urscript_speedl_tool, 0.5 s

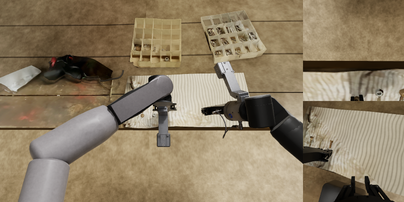R 181 747 347, -28 87 40, 95 20 24, 20. L 38 846 392, 9 97 23, -100 9 2, 10. Camera 858, -2 89 46, 100 2 0

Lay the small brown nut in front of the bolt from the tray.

speedl(in_tool([0.000, 0.000, 0.000, 0.00, 0.00, 0.00]), a=5) # right
rq_move(184) # right
speedl(in_tool([-0.007, 0.001, -0.037, 0.01, 0.00, -0.01]), a=5) # left
rq_move(183) # left
